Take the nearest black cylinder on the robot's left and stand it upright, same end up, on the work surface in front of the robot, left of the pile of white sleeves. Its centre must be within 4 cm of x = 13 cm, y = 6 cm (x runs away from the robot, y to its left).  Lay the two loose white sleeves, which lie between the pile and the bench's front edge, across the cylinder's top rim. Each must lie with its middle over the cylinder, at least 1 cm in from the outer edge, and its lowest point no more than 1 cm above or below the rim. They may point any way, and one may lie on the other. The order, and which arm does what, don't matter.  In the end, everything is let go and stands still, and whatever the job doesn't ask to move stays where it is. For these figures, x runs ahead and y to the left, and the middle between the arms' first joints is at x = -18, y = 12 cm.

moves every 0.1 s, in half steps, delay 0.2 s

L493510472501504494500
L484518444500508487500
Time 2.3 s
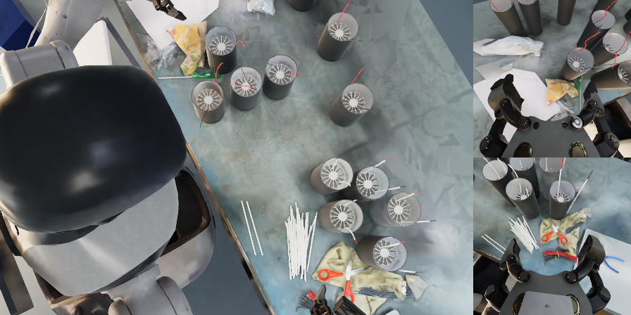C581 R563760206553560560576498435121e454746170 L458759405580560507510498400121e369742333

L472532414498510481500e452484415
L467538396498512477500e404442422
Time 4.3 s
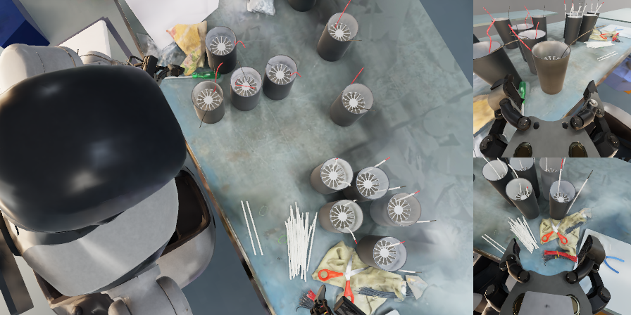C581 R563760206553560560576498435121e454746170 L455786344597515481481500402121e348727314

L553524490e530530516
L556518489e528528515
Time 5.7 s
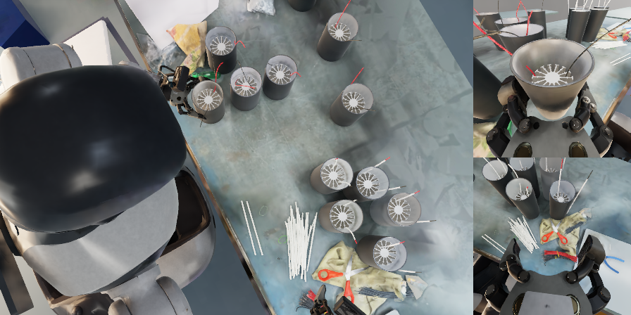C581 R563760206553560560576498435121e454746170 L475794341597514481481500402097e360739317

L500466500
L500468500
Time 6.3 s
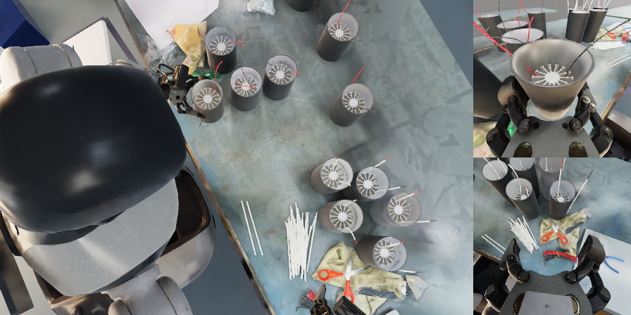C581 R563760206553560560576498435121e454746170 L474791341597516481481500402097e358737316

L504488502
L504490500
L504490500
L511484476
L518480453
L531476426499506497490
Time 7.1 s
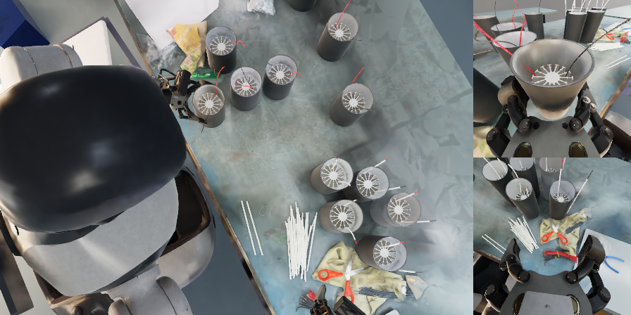C581 R563760206553560560576498435121e454746170 L476790335597517480480500402097e358737313

L556478414498534495490
L559480417500540496490
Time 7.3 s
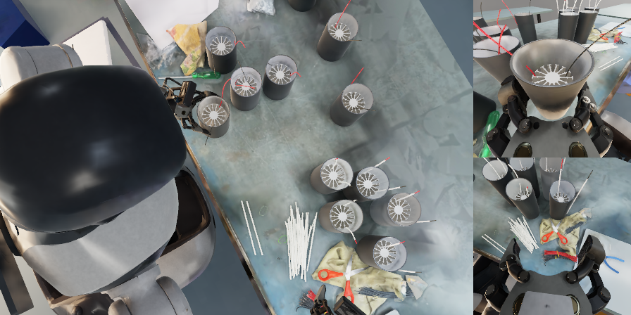C581 R563760206553560560576498435121e454746170 L481789324595516473473500404097e360739312

L557482416499540497490
L556482418499538497490e556530564
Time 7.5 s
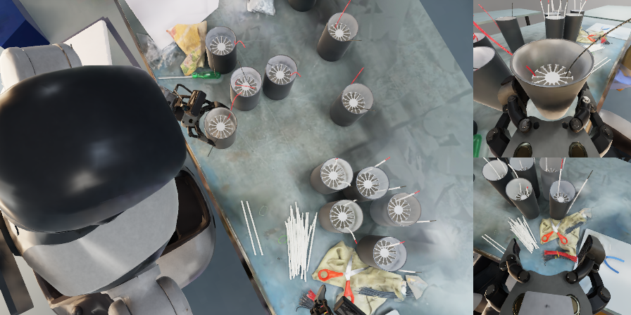C581 R563760206553560560576498435121e454746170 L486788317592516463463500407097e363741314

L556480418500538496490e564528570
L554482419500538496490
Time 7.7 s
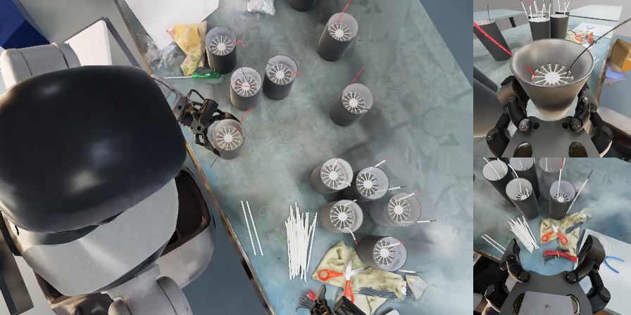C581 R563760206553560560576498435121e454746170 L491787309585517451450499413097e369744319

L553482421497538496490
L547496438497524496490e573516543
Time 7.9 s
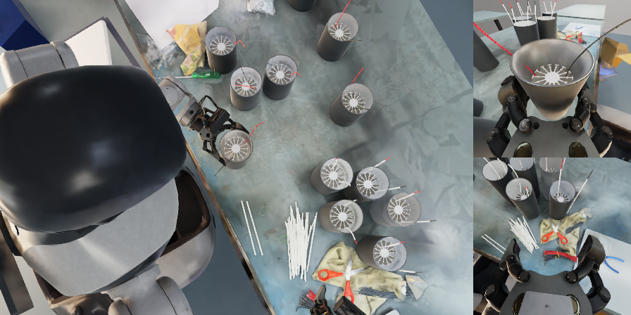C581 R563760206553560560576498435121e454746170 L498787299576517437436500423097e378748326

L539512450500514496490e559508539
L517528468501510498490
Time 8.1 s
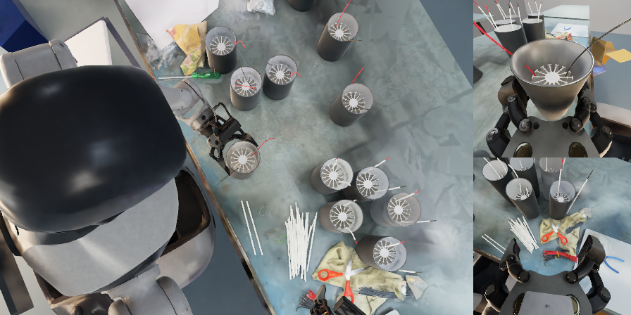C581 R563760206553560560576498435121e454746170 L503786292570515430429499429097e385749329

L509528485
L507518494
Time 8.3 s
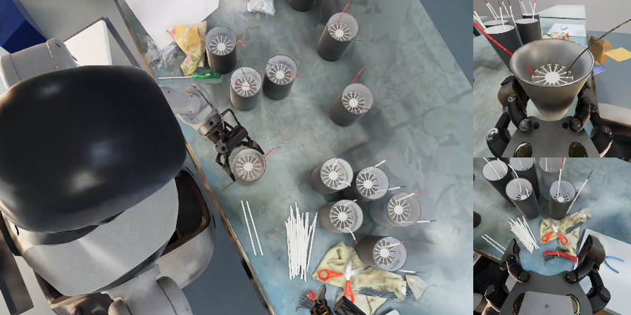C581 R563760206553560560576498435121e454746170 L505790289567516428427500432097e388750332

L505506494e510498520
L506496496e507496519
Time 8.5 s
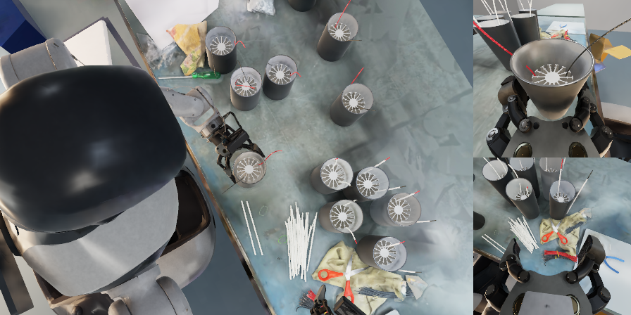C581 R563760206553560560576498435121e454746170 L505793289567516427426500432097e391750333

L501496498
L501496498
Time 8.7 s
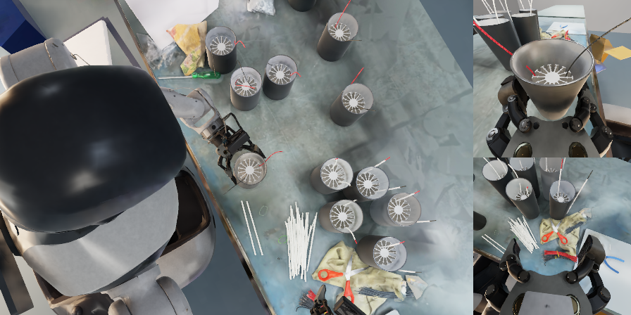C581 R563760206553560560576498435121e454746170 L506794288567516427426500432097e392750334

L501496498
L501496498
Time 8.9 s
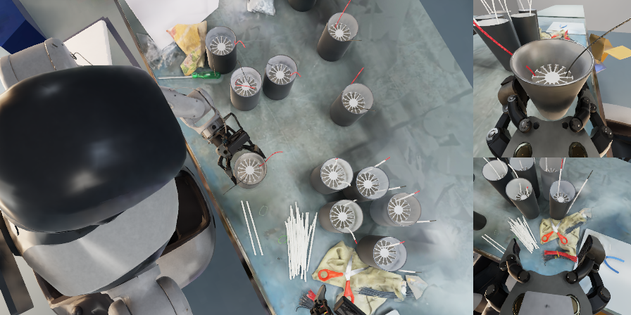C581 R563760206553560560576498435121e454746170 L505794288567516427426500432097e392750335

L501496498
L501496498
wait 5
R475520510492488503460 L502498501498498499525
R452540522482476505460 L502498501498498499525
R429560533474466508460e475464455 L495504506502500501519
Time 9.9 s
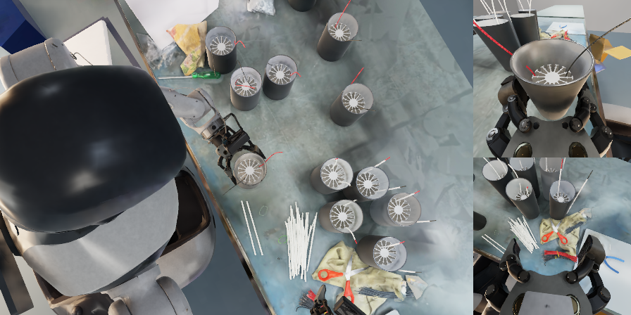C581 R562761207552561560577497436115e454746169 L506793288567515427426500432099e392750335

R417568536470460508460e476456447 L487508514
R408576536467456509460 L470510530e479486534
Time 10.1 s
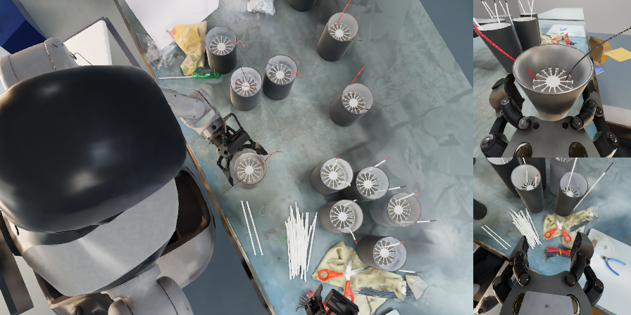C581 R557766209545566560583494444083e452744167 L506792288567514427427500432119e392750335

R409574539469456510460 L458512542e470480545
R411570540472456509471e504462460 L440512556
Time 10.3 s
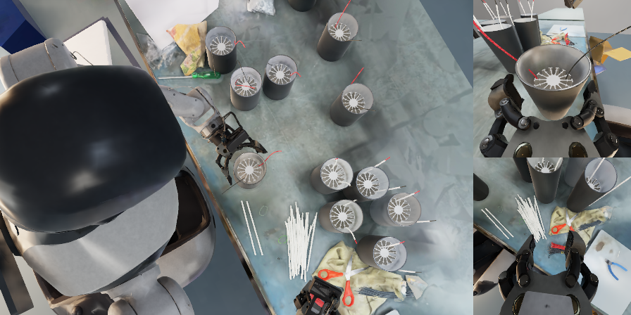C581 R546775214532576557592490461047e449739162 L504791290568513428427501432120e390749338

R412570540472456509485e515456454 L432508565
R408574536469456510500 L433506568
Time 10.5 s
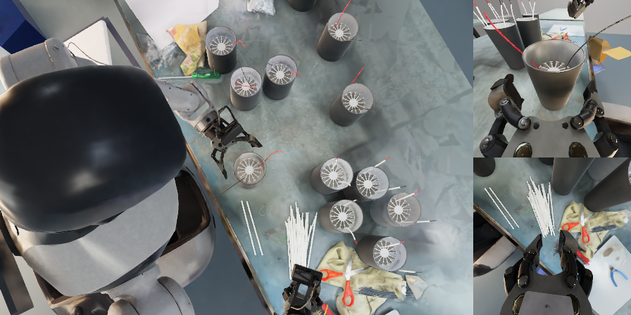C581 R537782218522582553597489477022e450736159 L499791295567513427427501432120e386746342

R411572540469456510500 L438504561
R426576545472458509500e568478479 L447502550e469464543
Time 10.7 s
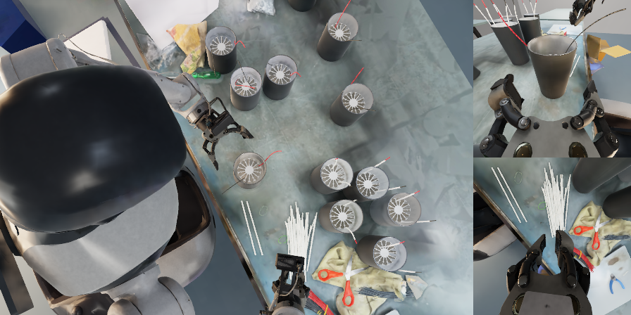C581 R530788221514587548599490489018e451734156 L494791301568513427427501432120e382744345

R442578548472458507500e593484486 L454504542e474466541
R462572533475464506500 L465506528
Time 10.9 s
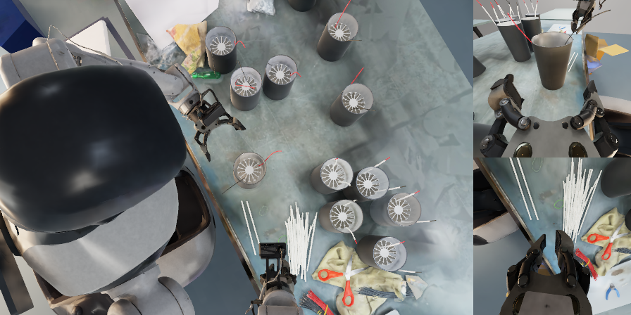C581 R520798226503593538599494508018e457732154 L488790308568513428427501432120e378740350

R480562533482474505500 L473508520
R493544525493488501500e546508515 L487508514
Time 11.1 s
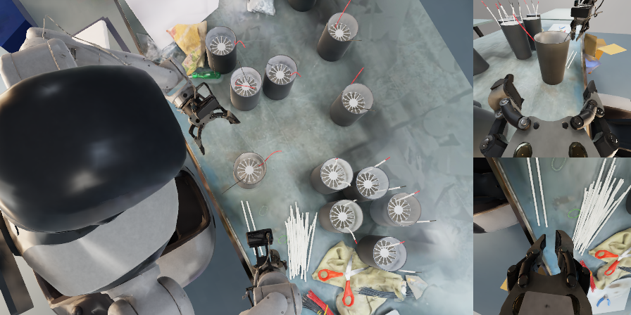C581 R515806230496596528598498522018e464733155 L484789310567514427426501432120e376737353

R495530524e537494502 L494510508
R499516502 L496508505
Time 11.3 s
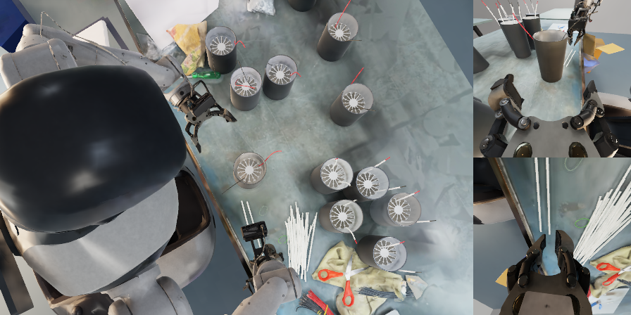C581 R514810232494597525597499526018e468734156 L483789311567514427426501432120e375736354

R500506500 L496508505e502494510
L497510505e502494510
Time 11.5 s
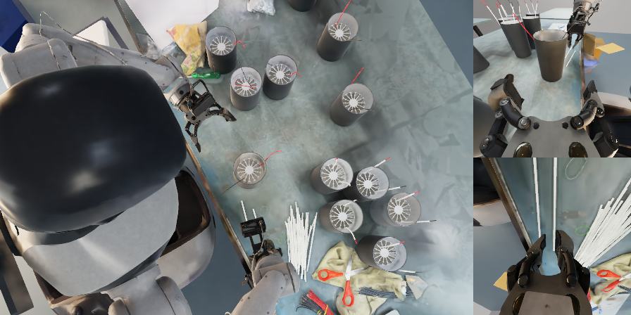C581 R514813234494597525596499527018e471733156 L483789312567514427426501432120e375736354

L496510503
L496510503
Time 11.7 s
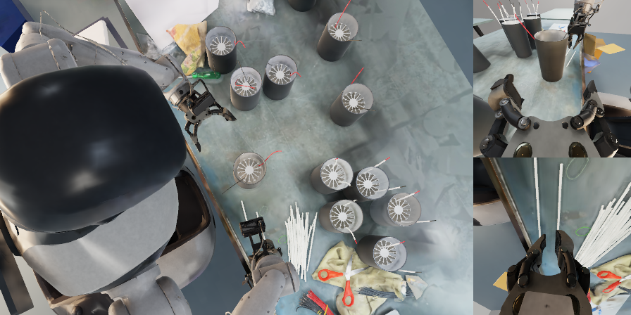C581 R514813234494597525596499527018e472733157 L483789312567514427427501432120e375735355

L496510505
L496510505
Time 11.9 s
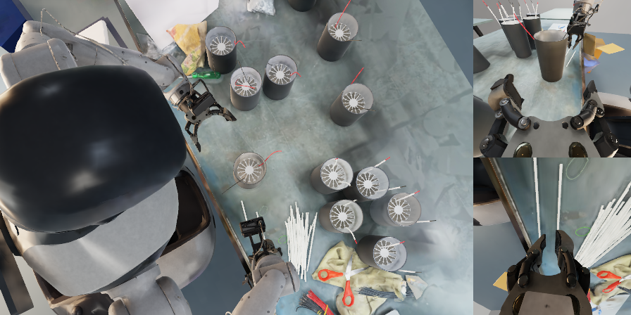C581 R514813234494597525596499527018e472733157 L483789312567514427427501432120e375735355

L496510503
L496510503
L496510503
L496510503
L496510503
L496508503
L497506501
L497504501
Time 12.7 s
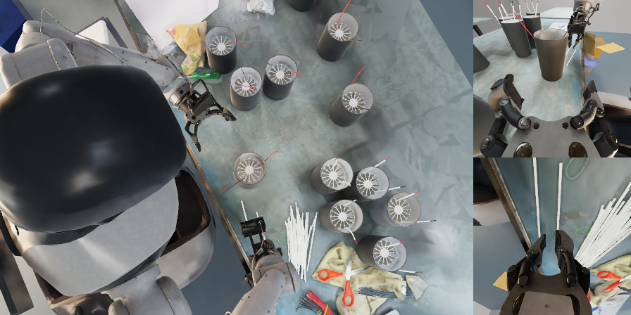C581 R514813234494597525596499527018e472733157 L483789312567514427427501432120e375735355

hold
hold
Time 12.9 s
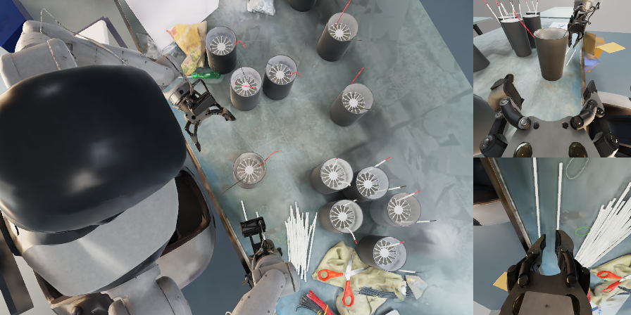C581 R514813234494597525596499527018e472733157 L483790312567515427427500432120e375735355

R504500495
R506500492
R510500489e531472486
R510502489e539466483
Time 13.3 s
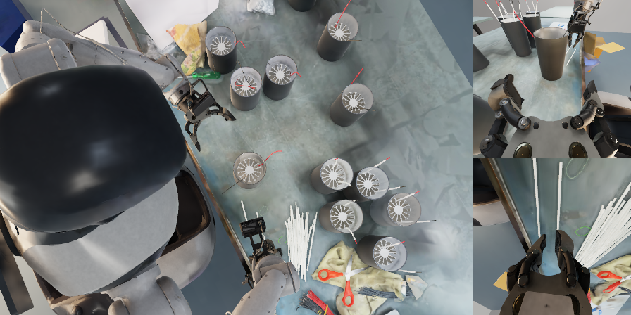C581 R514813233494597525596499527018e472732156 L482790312567515427427500432120e375735355

R511502485
R510500489497500501500
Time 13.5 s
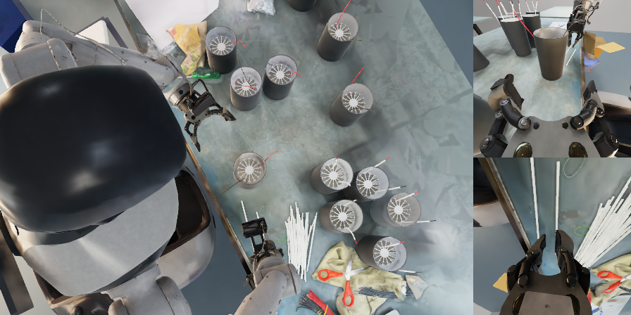C581 R515813232494597525596499527018e475730155 L482790312567515427427500432120e375735355

R509500491e527474490
R510500489e530468488
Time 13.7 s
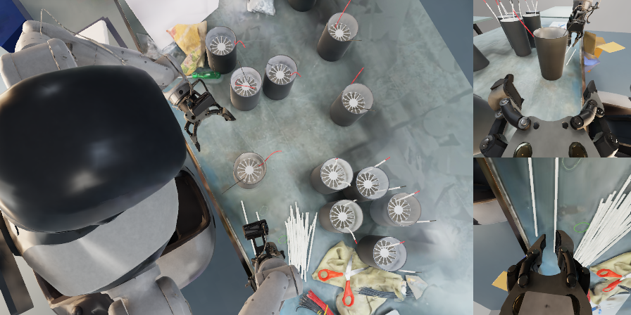C581 R516813231494597525596500526018e477728154 L482790312567515427427500432120e375735355

R512500484498500499500
R510500489
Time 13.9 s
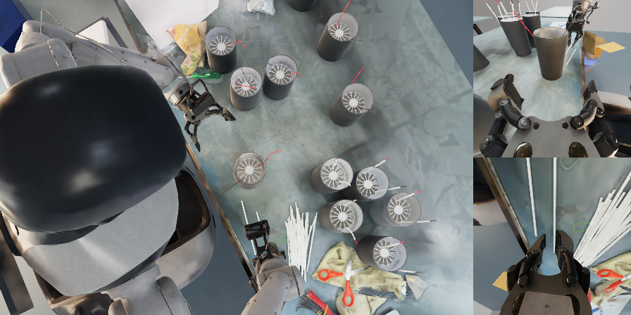C581 R517813231493597525596500526018e479726153 L482790312567515427427500432120e375735355

R509502491
R509500491e521476492
